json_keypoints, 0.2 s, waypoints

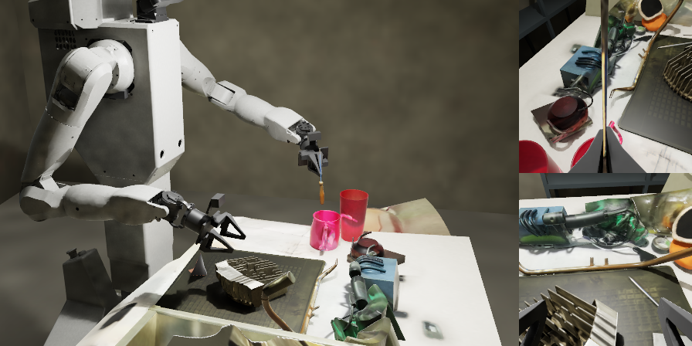R 447 -247 199, 93 0 -36, 0 -100 1, 89. L 562 216 251, 48 -79 -37, -87 -49 -9, 3. Camera 997 -1600 931, -31 88 -34, 94 34 0
{"right": {"points": [335.2, -246.3, 242.2, 447.1, -192.4, 198.2, 446.9, -301.4, 199.2]}, "left": {"points": [503.8, 311.5, 295.6, 552.0, 211.0, 249.9, 571.6, 221.9, 252.0]}}

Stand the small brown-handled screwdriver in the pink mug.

{"right": {"points": [336.8, -245.4, 244.0, 448.7, -191.5, 199.9, 448.5, -300.4, 201.0]}, "left": {"points": [506.9, 314.8, 256.0, 554.9, 214.3, 210.2, 572.4, 223.7, 212.1]}}
